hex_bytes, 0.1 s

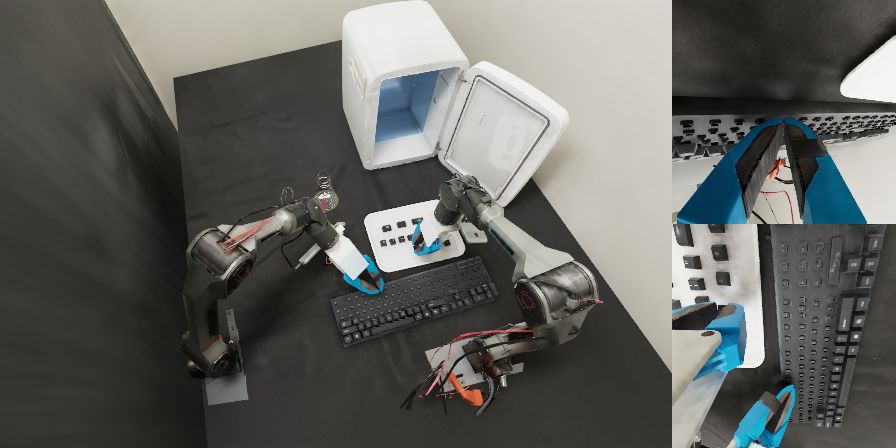R 214 905 423, -1 100 3, 22 3 -97, 13. L 94 924 310, 56 73 -38, 73 -22 65, 0. Camera 955, -1 88 48, 100 2 0

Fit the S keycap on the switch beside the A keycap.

7479327F97FE7F17EAEF2800800800800800800FFF
